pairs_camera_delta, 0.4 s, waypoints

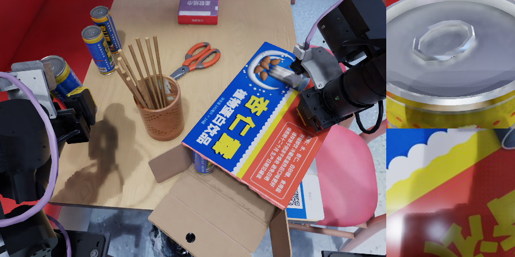R 215 -27 503, -10 22 97, 91 -37 17, 0. L -219 -57 462, -6 -69 72, 99 -11 -2, 50. Camera 581, -5 -51 -86

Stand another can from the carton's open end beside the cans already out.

L: position x=-35 y=-27 z=+50 rotation rx=-1.1 ry=-4.5 rz=-4.7 grip=-16
